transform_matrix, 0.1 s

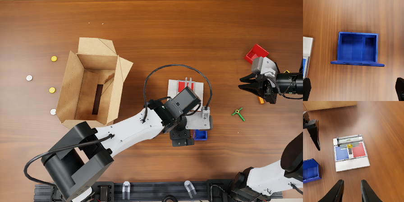R 306 -252 195, 24 77 -60, 95 -32 -2, 20. L 202 -98 72, 1 -48 -88, -100 -1 0, 92. Camera 32 32 908, 30 -1 -95, -2 -100 0
right matrix: 0.205 0.949 0.242 0.306 0.560 -0.316 0.766 -0.252 0.802 -0.021 -0.596 0.195; gripper: 0.020
left matrix: 0.011 -1.000 0.007 0.202 -0.880 -0.013 -0.475 -0.098 0.475 -0.001 -0.880 0.072; gripper: 0.092

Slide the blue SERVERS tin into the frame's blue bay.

right matrix: 0.175 0.954 0.245 0.300 0.543 -0.301 0.784 -0.243 0.822 -0.004 -0.570 0.199
left matrix: -0.013 -1.000 -0.017 0.199 -0.866 0.020 -0.499 -0.107 0.499 0.008 -0.866 0.076
